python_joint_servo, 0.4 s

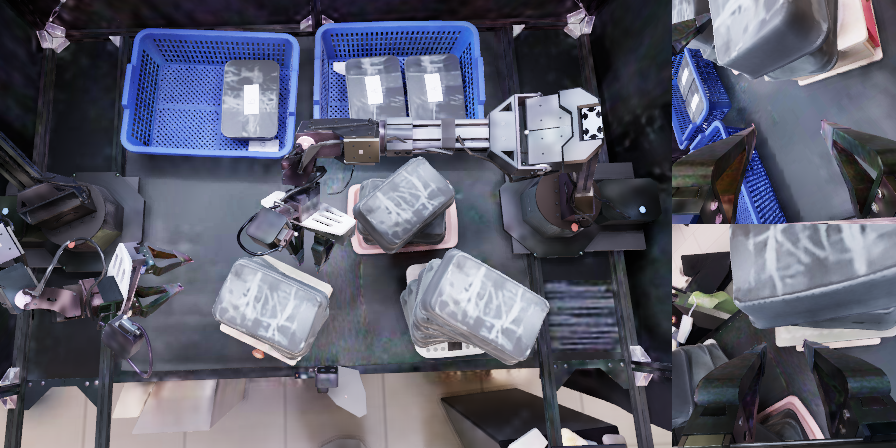R joints -4 25 -18 45 83 -63, -120 22 195, -70 6 -71, 45 82 -37, 30. L joints -66 -29 50 52 68 -40, -129 235 185, 17 -73 -67, -61 45 -65, 59. Camera -208 -14 952, 20 -1 -98, -3 -100 1
right.servo_j([-0.073, 0.429, -0.310, 0.781, 1.453, -1.095])
right.gripper.move(0.030)
left.servo_j([-1.154, -0.505, 0.879, 0.915, 1.187, -0.706])
left.gripper.move(0.059)

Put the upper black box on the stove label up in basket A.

left.servo_j([-1.379, 0.060, 0.660, 1.299, 1.506, -0.908])
